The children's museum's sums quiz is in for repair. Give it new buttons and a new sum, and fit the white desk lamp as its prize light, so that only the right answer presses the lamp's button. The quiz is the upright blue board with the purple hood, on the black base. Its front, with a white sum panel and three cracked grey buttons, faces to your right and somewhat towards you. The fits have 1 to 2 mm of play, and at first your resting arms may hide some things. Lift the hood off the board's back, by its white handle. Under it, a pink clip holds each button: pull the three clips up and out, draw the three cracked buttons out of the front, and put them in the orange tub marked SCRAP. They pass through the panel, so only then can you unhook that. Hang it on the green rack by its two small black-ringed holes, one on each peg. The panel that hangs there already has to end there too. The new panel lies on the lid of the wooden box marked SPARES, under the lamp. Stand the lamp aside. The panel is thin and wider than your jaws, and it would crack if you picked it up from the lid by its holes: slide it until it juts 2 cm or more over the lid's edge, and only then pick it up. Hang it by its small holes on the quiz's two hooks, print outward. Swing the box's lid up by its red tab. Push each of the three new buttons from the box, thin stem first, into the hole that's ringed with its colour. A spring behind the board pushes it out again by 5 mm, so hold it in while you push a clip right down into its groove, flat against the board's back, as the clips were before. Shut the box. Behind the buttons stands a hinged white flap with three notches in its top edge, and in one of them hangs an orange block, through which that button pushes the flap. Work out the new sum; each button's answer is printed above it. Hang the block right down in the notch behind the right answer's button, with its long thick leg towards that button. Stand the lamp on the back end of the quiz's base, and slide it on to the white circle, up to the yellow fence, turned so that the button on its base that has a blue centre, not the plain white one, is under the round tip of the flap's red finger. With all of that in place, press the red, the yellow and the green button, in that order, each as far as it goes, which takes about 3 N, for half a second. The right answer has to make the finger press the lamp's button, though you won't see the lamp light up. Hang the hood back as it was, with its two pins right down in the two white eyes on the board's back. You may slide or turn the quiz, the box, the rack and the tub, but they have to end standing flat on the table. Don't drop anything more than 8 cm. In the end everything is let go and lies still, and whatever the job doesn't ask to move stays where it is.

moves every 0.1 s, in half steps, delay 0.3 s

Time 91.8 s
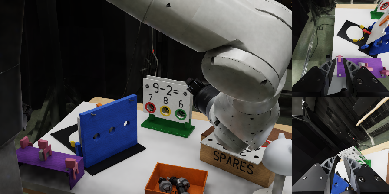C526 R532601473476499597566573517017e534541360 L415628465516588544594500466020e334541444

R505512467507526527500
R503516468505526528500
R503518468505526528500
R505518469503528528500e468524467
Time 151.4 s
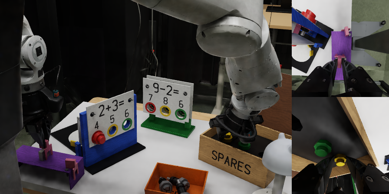C526 R560643476493587549401500486032e535535392 L433634453510599498466502406009e382509477

R504426500 L502442502
R506412501 L504430502e466458500
R504406502500504502490 L519428530500510498492e482446498
R504406502500508502490 L536432556498518498492
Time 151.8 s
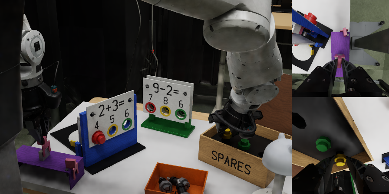C526 R559636475493588548401500485032e538530389 L432628453510600498466502406009e381504477

R494438501499514508490 L542444574502518500492
R490470499497520510490 L539456568504516500492
R483490494493520511490 L535462563502516500492
R485496496495512509490 L523476542502510500492
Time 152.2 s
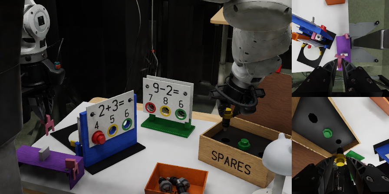C526 R558620475492588548400496491032e542522382 L437615461509599495457500410009e380494476

R485500496495512509490 L530480539502510500492
R483502494493518511490 L544478536500518500492
R479502492493518513490 L556474550502520500492e534492494
R485504494495512509490 L538482532502512500492e518500498
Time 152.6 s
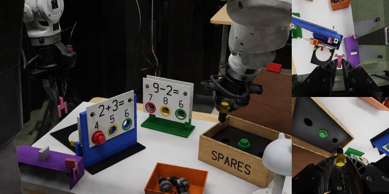C526 R555618475492589545401489505032e543521380 L445609471509599494446500416009e385487475

R487504493495512509490 L544490519500510498492
R481502494493516511490 L558494512498516500492
R479502492493518513490 L573492520500520500492
R485502494497512508490 L548496513500512500492
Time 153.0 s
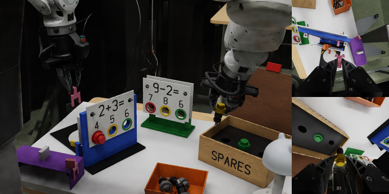C526 R553618474491590543403483515032e543521379 L452605476508599494439500421009e392486474

R485504492495514509490 L545508509500510500492
R477502492492522515490 L557520508498516500492
R477502492491518513490 L557520508500516500492
R475502493492520515490 L530542503500506500492
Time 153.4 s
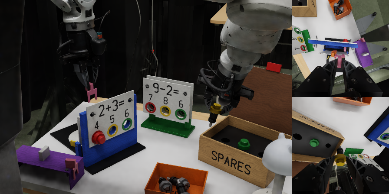C526 R550618473489591541407477527032e543522379 L464604480508599494431501428009e401489472

R469502491490526519490 L510566499
R477502494493516511490 L497550494e504546504
R477502492493516511490 L498520496e496524504
R471500493492526517490 L500502498
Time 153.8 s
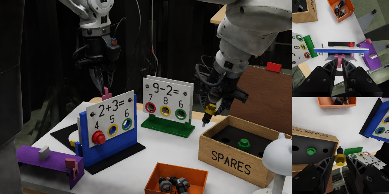C526 R545618472486592537416469545032e543522378 L472612481508599493426501433009e408494471

R467502491490530519490
R467502491490530519490
R467502491490528519490
R469502491490528519490
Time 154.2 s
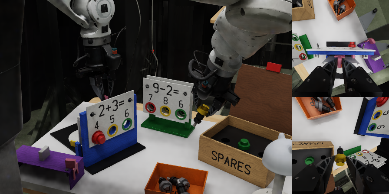C526 R540618471482592535429464560032e543523378 L472614481507599493426501433009e409499471

R469500491490530519490
R467500491490530519490
R469500491490530519490
R469502489490530521490
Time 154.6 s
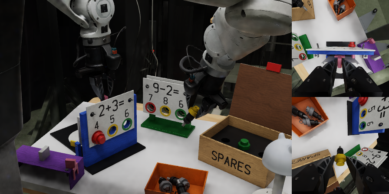C526 R533618469477592533450460577032e542523377 L472615481507599493426501433009e408499471

R469502489490530521490e497514490
R469502489488528519490e497514490
R464506486488528519490
R464506488488530519490
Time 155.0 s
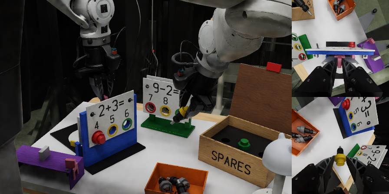C526 R528617468471590533475460588032e542524376 L471615481507599493426501433009e408499471

R467502489488530519490
R469502489490528519490
R467502491490528521490
R469504489488530521490
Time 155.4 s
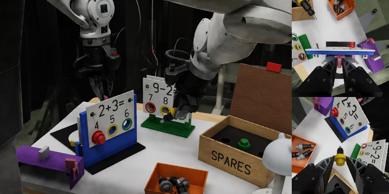C526 R521618466465588532501466594032e542526375 L471615481507599493426501433009e408499471

R469506491488528521490
R469508491490526523490
R469510491491526525490
R469514489489526525490
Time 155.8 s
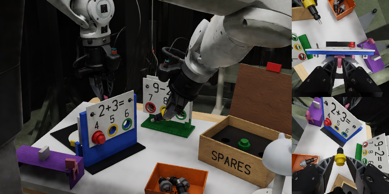C526 R514618465459585533526476594032e542527373 L471615481507599493426500433009e408499471

R469516491487526526490
R467518491487524526490
R467520493489522527490
R469522491489522529490
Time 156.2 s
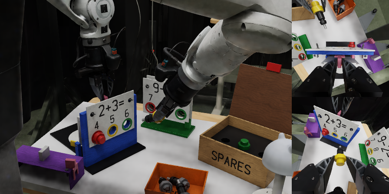C526 R508620463450579535547490588032e541529372 L471615481507599493426500433009e408499471

R469524491489520529490e485534496
R469526491489518531490e484538498
R464534486489518533490
R466536487489518533490
